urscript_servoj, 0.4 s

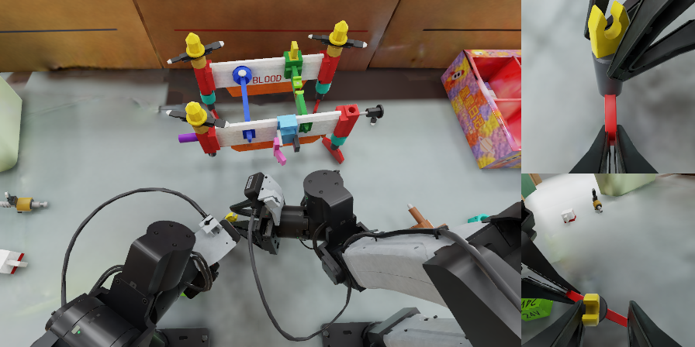R joints 26 93 15 53 -50 -6, 217 53 78, 17 94 -28, 94 -25 -24, 36. L joints -31 34 16 -34 -6 23, 179 108 60, 57 -24 -79, -70 -65 -31, 7. Camera 80 6 553, 43 -1 -90, -3 -100 0
servoj([0.4621, 1.6310, 0.2579, 0.9254, -0.8751, -0.0966]) # right
rq_move(162) # right
servoj([-0.5496, 0.5983, 0.2733, -0.5866, -0.0961, 0.3965]) # left
rq_move(236) # left

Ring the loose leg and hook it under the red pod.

servoj([0.3878, 1.5101, 0.2218, 0.7735, -0.9563, -0.1663]) # right
rq_move(160) # right
servoj([-0.5522, 0.5978, 0.2782, -0.5895, -0.0979, 0.3938]) # left
rq_move(255) # left
